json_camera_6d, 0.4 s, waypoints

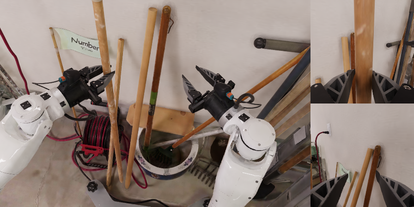R 110 -78 843, -56 -70 44, 83 -48 28, 51. L -138 -93 871, 75 -51 43, 66 63 -40, 28. Camera 1784, 0 -45 -90
{"right": {"position": [0.110, -0.078, 0.843], "rotation": [-0.022, -0.523, -0.852, 0.830, -0.485, 0.276], "gripper": 0.051}, "left": {"position": [-0.138, -0.093, 0.871], "rotation": [0.064, -0.582, -0.811, 0.663, 0.633, -0.401], "gripper": 0.028}}

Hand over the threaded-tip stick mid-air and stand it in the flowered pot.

{"right": {"position": [0.086, -0.116, 0.792], "rotation": [0.002, -0.519, -0.855, 0.828, -0.478, 0.293], "gripper": 0.050}, "left": {"position": [-0.114, -0.154, 0.712], "rotation": [0.052, -0.551, -0.833, 0.705, 0.611, -0.360], "gripper": 0.000}}
